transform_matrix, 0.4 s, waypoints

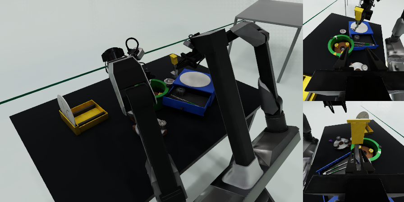R 403 -117 220, 19 95 -26, 98 -21 -2, 10. L 377 88 262, 17 -91 -39, -97 -22 9, 47. Camera -218 593 694, 61 -53 -59, -66 -75 0
right matrix: 0.074 0.978 0.194 0.403 0.247 -0.207 0.947 -0.117 0.966 -0.022 -0.257 0.220; gripper: 0.010
left matrix: 0.163 -0.972 0.169 0.377 -0.360 -0.218 -0.907 0.088 0.918 0.087 -0.386 0.262; gripper: 0.047

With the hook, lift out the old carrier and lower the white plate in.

right matrix: 0.034 0.998 0.051 0.399 0.203 -0.057 0.977 -0.064 0.979 -0.023 -0.205 0.214; gripper: 0.000
left matrix: 0.082 -0.988 0.127 0.382 -0.277 -0.145 -0.950 0.077 0.957 0.042 -0.286 0.273; gripper: 0.046
